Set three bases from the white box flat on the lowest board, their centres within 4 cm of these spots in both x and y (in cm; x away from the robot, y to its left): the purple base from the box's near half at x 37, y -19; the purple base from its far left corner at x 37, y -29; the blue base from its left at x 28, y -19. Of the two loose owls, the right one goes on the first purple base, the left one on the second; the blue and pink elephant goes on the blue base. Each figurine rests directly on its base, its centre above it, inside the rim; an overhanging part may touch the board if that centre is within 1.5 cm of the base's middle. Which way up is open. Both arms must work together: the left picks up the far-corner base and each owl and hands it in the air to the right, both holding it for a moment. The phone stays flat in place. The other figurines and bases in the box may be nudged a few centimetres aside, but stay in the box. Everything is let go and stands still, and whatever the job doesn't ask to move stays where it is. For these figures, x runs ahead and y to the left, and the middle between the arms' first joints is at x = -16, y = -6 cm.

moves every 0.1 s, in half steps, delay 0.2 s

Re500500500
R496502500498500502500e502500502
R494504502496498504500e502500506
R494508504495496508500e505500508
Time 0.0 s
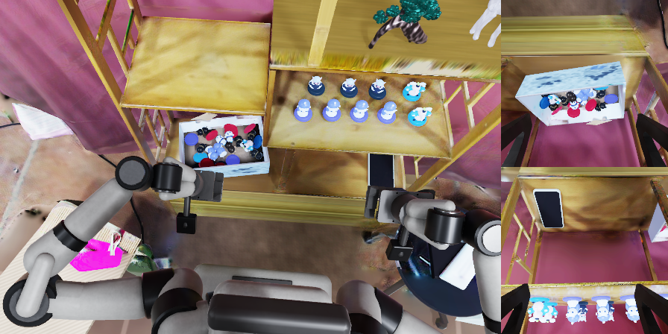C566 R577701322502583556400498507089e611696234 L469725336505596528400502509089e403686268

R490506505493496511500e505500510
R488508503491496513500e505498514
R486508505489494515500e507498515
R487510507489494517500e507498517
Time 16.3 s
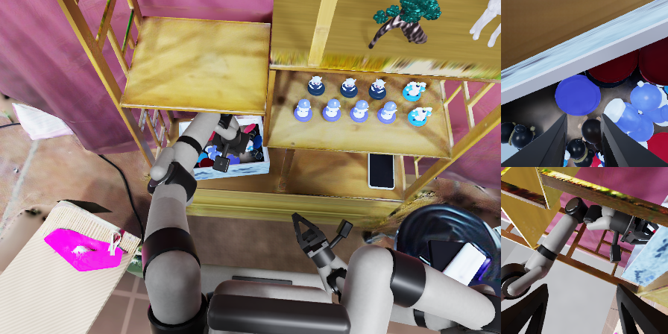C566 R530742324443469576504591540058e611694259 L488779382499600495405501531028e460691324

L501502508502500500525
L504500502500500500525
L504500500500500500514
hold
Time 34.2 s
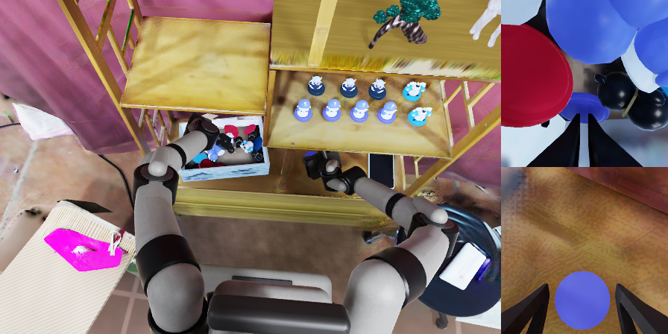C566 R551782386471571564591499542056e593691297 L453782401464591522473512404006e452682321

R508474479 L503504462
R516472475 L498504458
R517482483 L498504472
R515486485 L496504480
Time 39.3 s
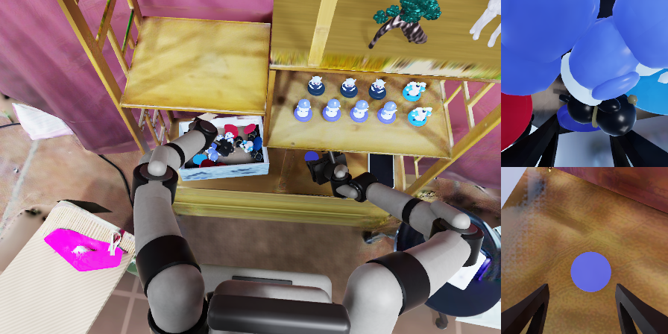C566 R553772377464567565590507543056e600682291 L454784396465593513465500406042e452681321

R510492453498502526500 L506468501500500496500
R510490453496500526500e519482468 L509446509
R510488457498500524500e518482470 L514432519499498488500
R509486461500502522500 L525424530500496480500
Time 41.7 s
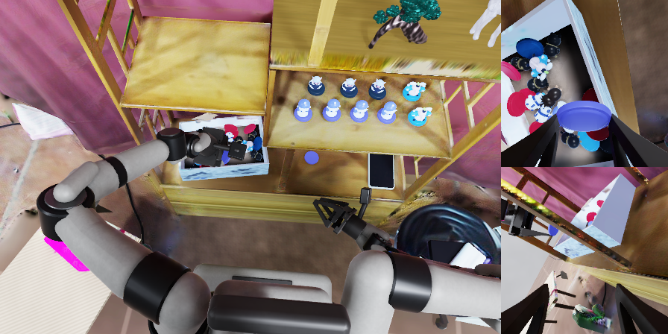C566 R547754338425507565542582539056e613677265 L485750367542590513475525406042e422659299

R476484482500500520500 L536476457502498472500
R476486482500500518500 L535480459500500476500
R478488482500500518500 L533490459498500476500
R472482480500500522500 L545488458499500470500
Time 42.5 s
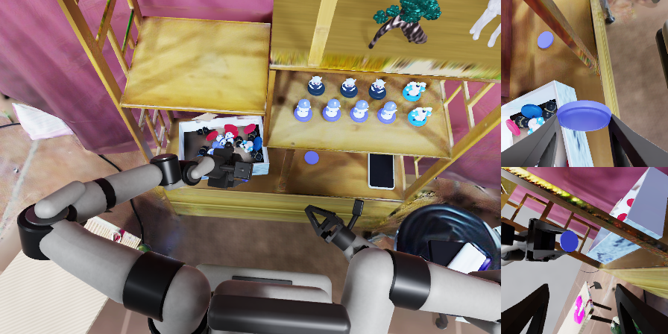C566 R539749331426489566520590538056e613681264 L501744352572568514486535407042e416661293

R473486484500500518500 L539496461498500476500
R473484484500500520500 L543488462502500472500e490532497
R472484482500500520500 L539492461500502476500e492530497
R477488490499500514500 L529496467498502480500
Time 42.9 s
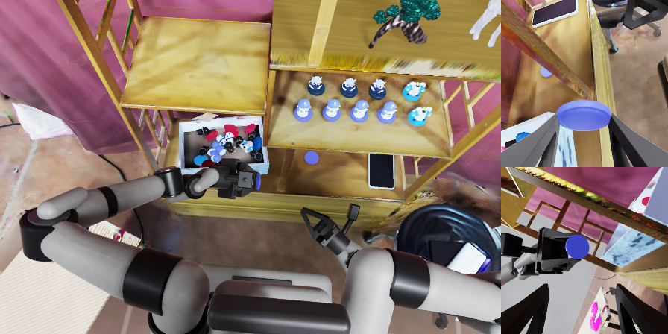C566 R535746328428481566510592538056e612684264 L509742345582555514491536407042e415664292

R480488496501500510500 L524494476501500484500
R480486500503498510500 L524492478501500486500
R482490500501498508500 L524494476499502486500
R484490501501500508500 L521494482501502488500
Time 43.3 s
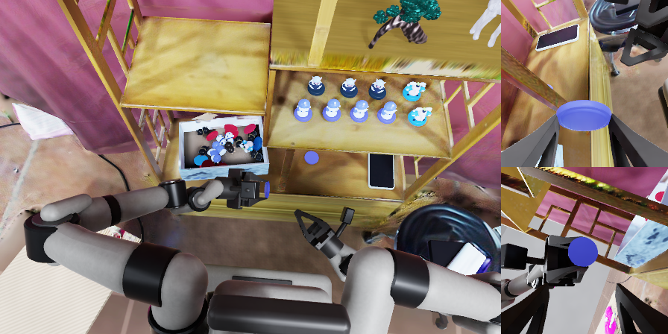C566 R531745327429476567504593537056e612686264 L514742339589544514496537407042e414669293

R488492501501500506500 L515494489501502492500
R488492501 L511496491
R490492505 L509496491501500494500
R488492505 L511496489501500494500
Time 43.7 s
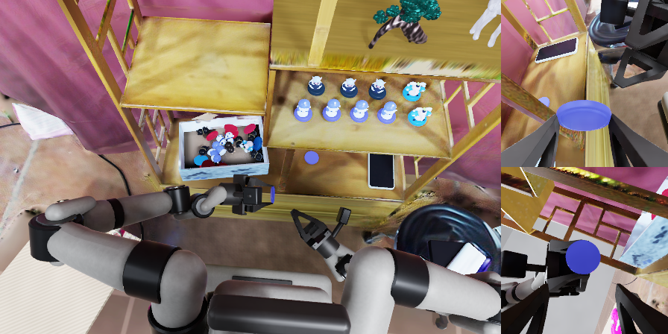C566 R530744327430475567502593537056e612688264 L517741337591540513497537407042e415671293

R489494507 L513496487499502494500
R489492507 L513494489499502494500
R490492505 L509492493
R494494502 L506494496
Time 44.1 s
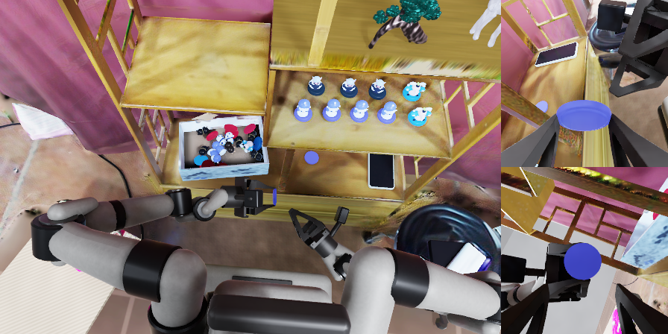C566 R528744327430475567501593537056e611688265 L518741336592537513498537407042e415672294

R496496502 L504494498
R496496502 L504496498
R496496502 L504496498
R496496502 L504496498
R498496502 L504496498
R498496502
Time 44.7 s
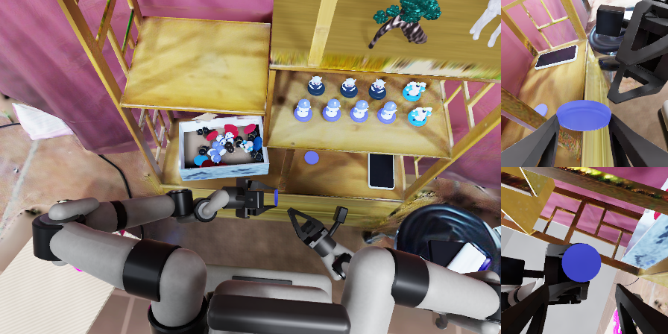C566 R527743328430474567501593537056e611689265 L519741335592536513498537407042e415673294

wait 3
R493494509
R485492517
R478486524
R476486524502500498500
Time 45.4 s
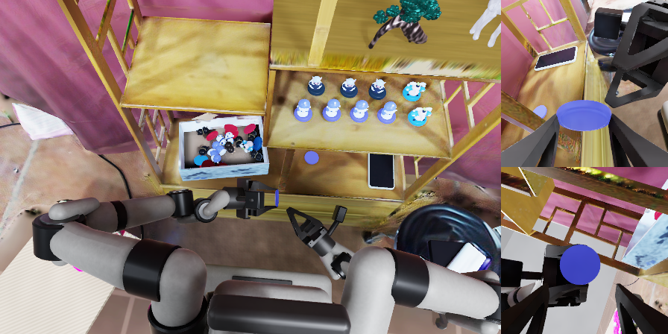C566 R526743329430474567501593536056e611689266 L519741335593536513498537407042e415673294

R482488520
R485492515
R487494513
R489494511
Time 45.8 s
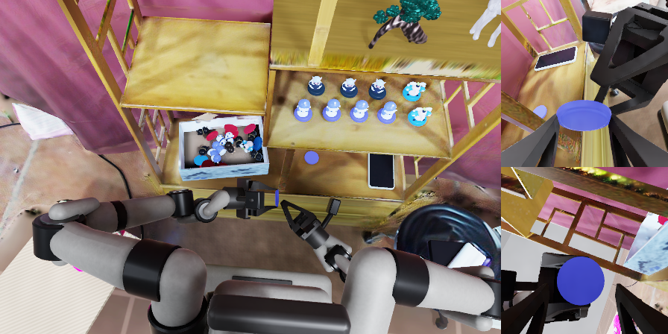C566 R522741333430475567502593537056e610691268 L519741335593536513498537407042e415673294

R493494511
R495496508
R493496509
R493496509
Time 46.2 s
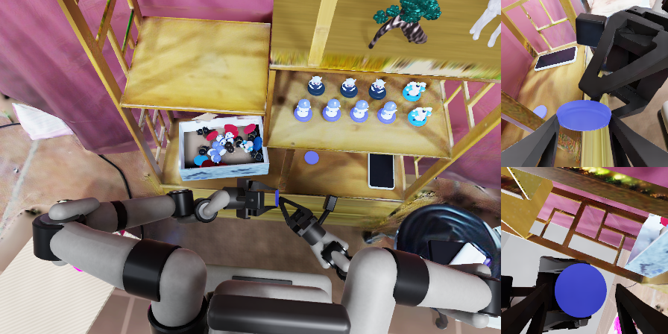C566 R520740335430475567502593537056e610692269 L519741335593536513498537407042e415673294

R493496509
R497498506500502500495
R498498502500502500495
R500498500500500500492
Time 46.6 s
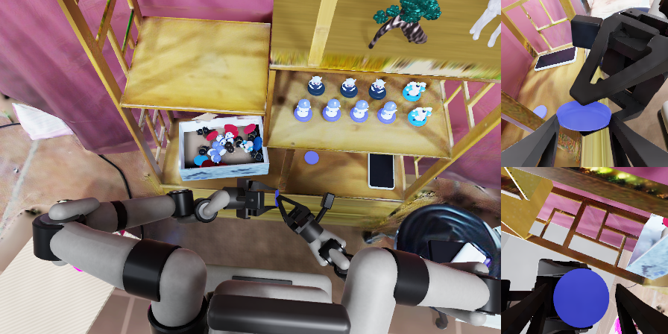C566 R519740336430474567502593537055e609692270 L519741335593536513498537407042e415673294

R500500500500500500492
R500502500500500500492
R500502498500500500492
R500500500500500500492
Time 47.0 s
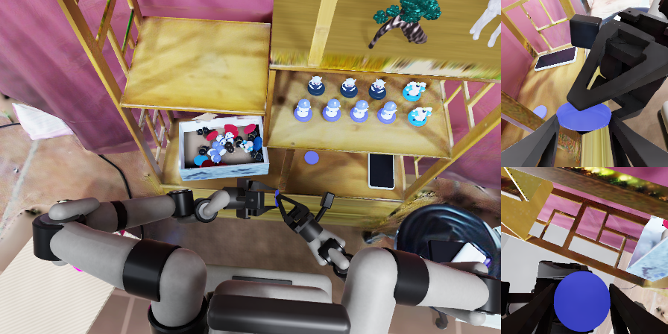C566 R519739336431474567502593537043e609693270 L519741335593536513498537407042e415673294

R500500500500500500492
R500500500500500500495
R500500500500500500506
hold
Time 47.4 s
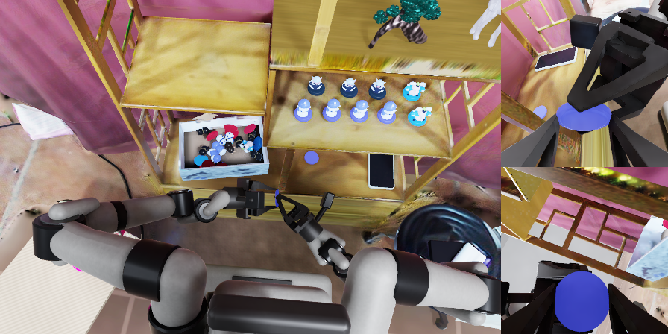C566 R519739336431474567502593537043e609693270 L519741335593536513498537407042e415673294

hold
hold
hold
L498500500500500500514
L498500500500500500513
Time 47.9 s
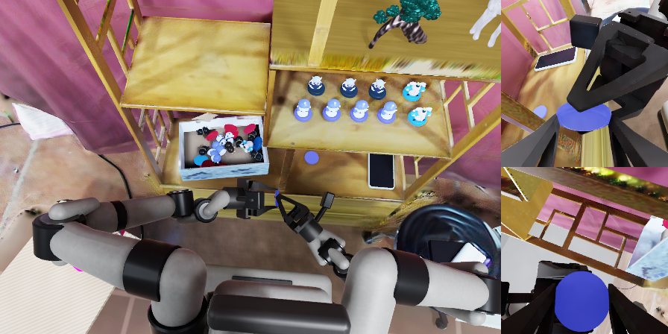C566 R519739336431474567502593537043e609693270 L519741335593536513498537407042e415673294

L498500500500500500509
hold
hold
hold
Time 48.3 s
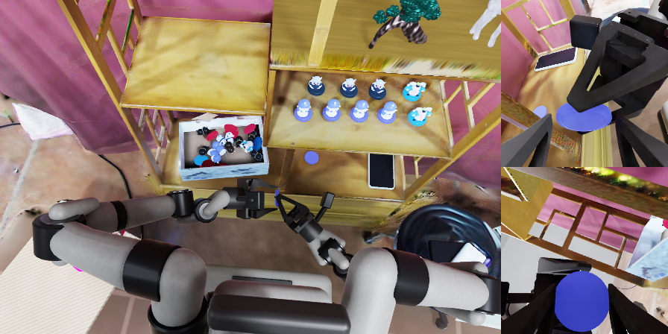C566 R519739336431474567502593537043e609692269 L519741335593535513498537407054e415673293

R507504493 L492498501
R513506487 L484494499
R531512481500498496500 L466496507501502506500
R546522476499500490500 L455498514501506510500
R557530485498498478500 L453504538506510520495
R560536499499498470500 L453516560506512528495
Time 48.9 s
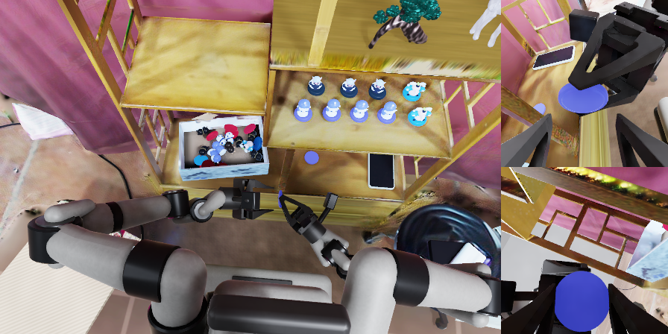C566 R523740334431475567504592538043e610689268 L515740334592538509494537407054e414671292

R567536514501498462500 L458518568507514532492
R566538517501498460500 L461520565505516532492
R543522510500498476500 L481510540504510518492
R543524510498498476500 L480510544504508520492
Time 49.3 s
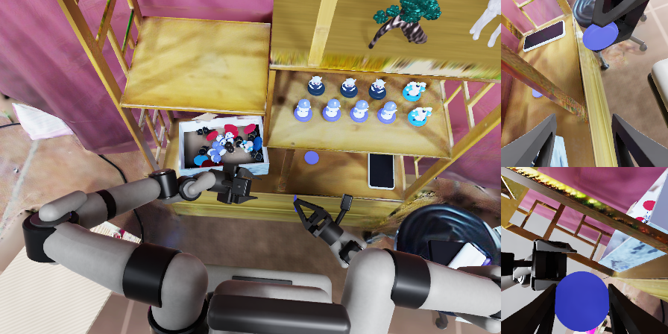C566 R536748336425492566526589539043e612682266 L505744347582557501475537411041e415667294

R552530516499496468500 L470520551504514528492
R547522514502500474500 L476512546506510520492
R547520514502500474500 L478508544506508520493
R554528516501498466500 L472520545504514528500
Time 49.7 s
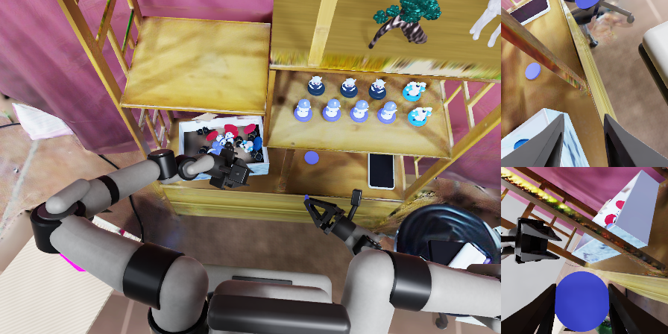C566 R543752338424505565540583540043e612678266 L500747354574568496463535414029e418667299

R570536522501498460500 L463522565509516533500
R572532526501498460500 L466516567511516533500
R563532531501498460500 L471516559509516531500
R555530537501500460500 L471518557507514532500
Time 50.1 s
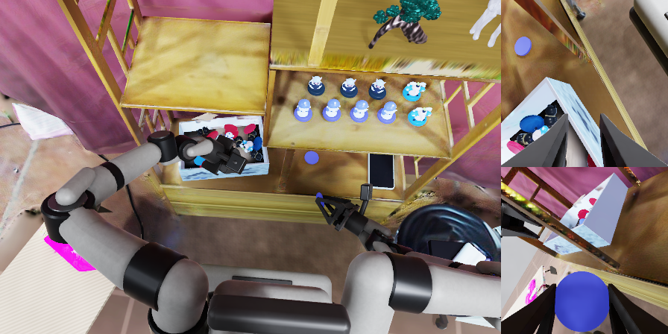C566 R553758342426522564556572541043e612675266 L494751364558581492448530420026e422668303

R544528550501500460500 L471516557509514531500
R529524560501498462500 L472514555509516529500e531518530
R528524566501498462500 L476512552506516528500e531520530
R529524564501498462500 L476518550506512528500
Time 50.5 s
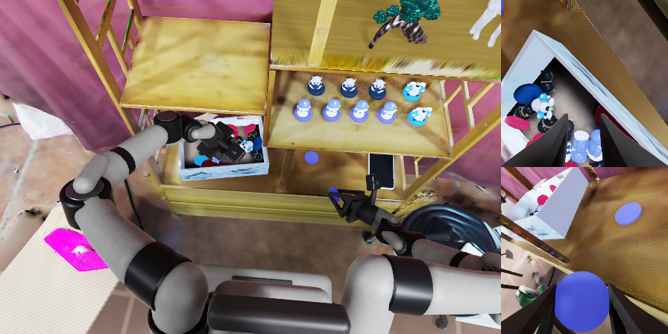C566 R563765350435542564575553541043e611674270 L487755375537593492433520428026e428670309

R529524564501498462500 L475530540504512528500
R529524564501498462500 L477530540506512528500
R527522562501498464500 L481528540506510526500
R525520554501500468500 L489526531504510522500
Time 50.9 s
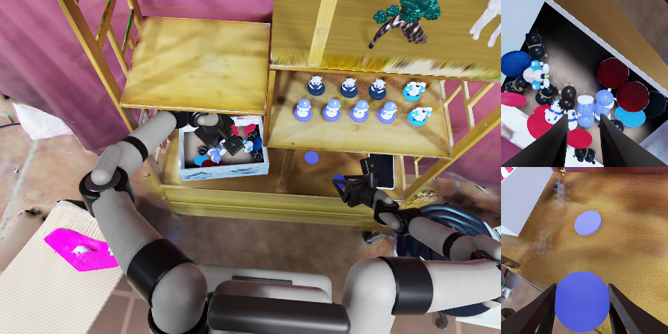C566 R570770363448558564586531542043e609676277 L480758385516599495424509436026e435673315

R517514541500500476500 L494520521503506514500
R513512533500500482500 L497518510501502508500
R514510529500500482500 L497516508500500504500
R514510525501500484500 L497516506500502504500
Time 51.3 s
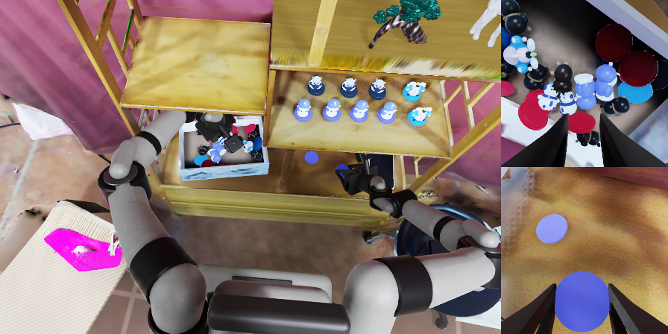C566 R574774372459565564589515542043e606678283 L478763390505600497420502440026e441675318

R512508521499500488500 L498514504
R512506519499500490500 L498510504
R511502515501500490500 L498508504500498502500
R509502511501500492500 L498508502
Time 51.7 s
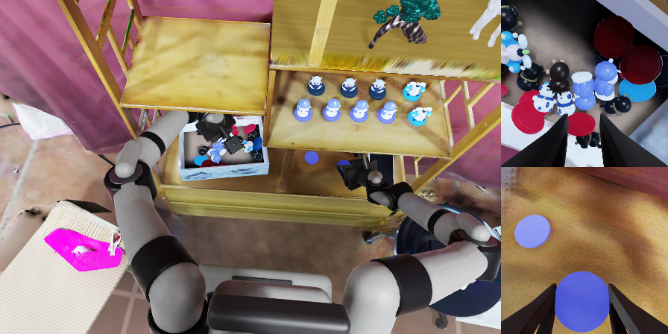C566 R576776376465569564590506543043e604679286 L477765390502600497419500441026e443677319

R509504511499500492500 L502508502
R511504511499500492500 L498508502
R509502513499502492500 L498510502
R509502511499502494500 L498508502
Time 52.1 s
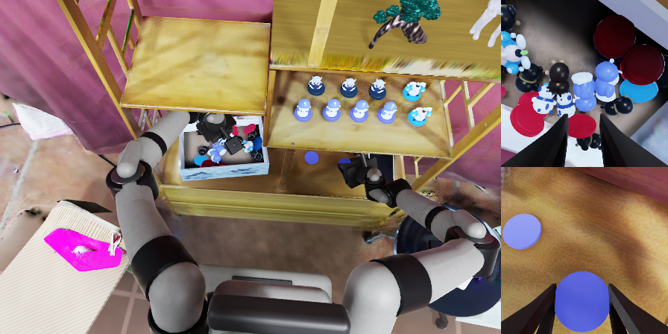C566 R577777378468570564590502543043e603680288 L477766390501600497419499441026e443677319

R504500506 L500504502
R506500503
R506500501
R506500501 L498500504
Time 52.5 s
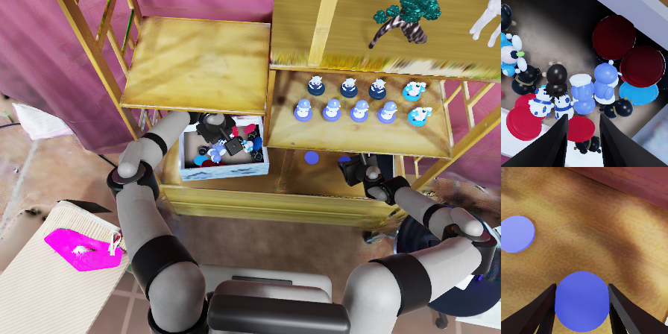C566 R577777379469570564590501543043e602680288 L477767390501600497419499441026e444678319

R504500502
R504500502
R504500500
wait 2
R499510512 L502504500500494500500
R494520523 L504508498500486500500
R486524523 L509520493500478498500
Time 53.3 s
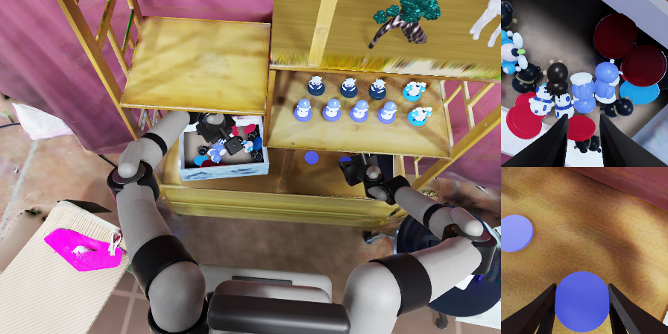C566 R578777381471570565591499542043e601682290 L477767391501600498422499437026e444678319

R479534510 L513532489500476498500
R484528503 L505542490498486498500
R490518503 L503546490
R492510501500498502515 L503536494
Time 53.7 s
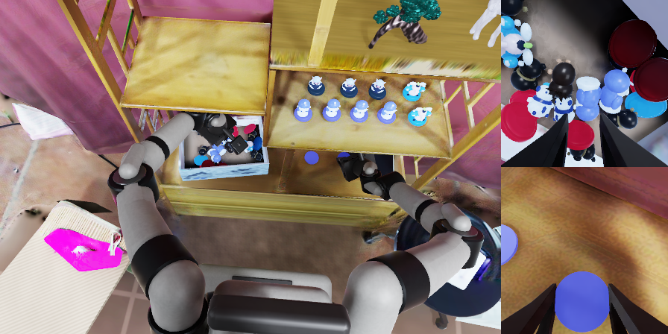C566 R577781384471570565591499542043e599685292 L478773391502600499431500428026e444680319

R494506499500498500515 L506522496
R496504496498498500510 L506506499500500500521
R496502498 L502500500500500500521
R496502496 L504500498500502500512
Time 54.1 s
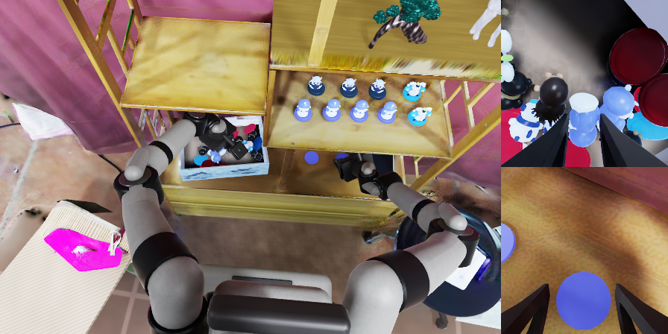C566 R576782384471571564591499542056e598686293 L478778390502600498431500428035e445683320

R496502496 L504500498
R496502496 L504500498
R496502498 L504500498
hold
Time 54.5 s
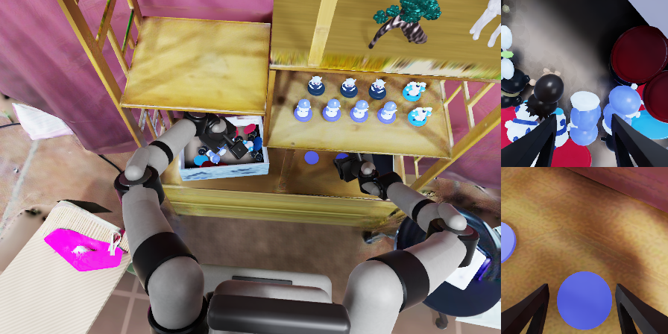C566 R576782384471571564591499543056e598686293 L478778390502600498431500427046e445683320

R500496496
R503492492
R509482483 L502506498500500500495
R518472478 L500514498500500500495
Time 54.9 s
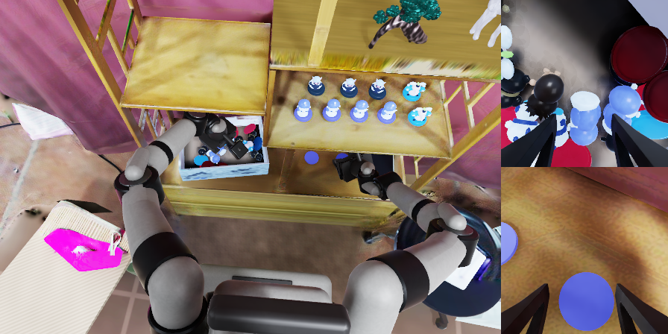C566 R575782383469571564590500544056e599684292 L478778390502600498431500427045e445684320

R524468474500502500500 L502520498498500500492
R522468472500500502500 L502524496498500500493
R509474463499494506500 L501518494498500500492
R499474460497490510500 L500506498500500500492
